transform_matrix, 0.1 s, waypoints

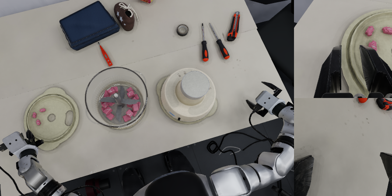R 218 -442 58, 79 10 -61, 50 -69 53, 84. L 332 442 58, 81 26 -52, 29 -96 -3, 22. Camera 138 30 831, 24 -7 -97, -30 -95 0
right matrix: 0.363 0.495 0.789 0.218 0.718 -0.689 0.101 -0.442 0.594 0.530 -0.606 0.058; gripper: 0.084
left matrix: 0.508 0.289 0.811 0.332 0.124 -0.957 0.263 0.442 0.852 -0.033 -0.522 0.058; gripper: 0.022

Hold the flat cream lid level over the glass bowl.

left matrix: 0.515 0.305 0.801 0.342 0.160 -0.952 0.260 0.438 0.842 -0.006 -0.539 0.056
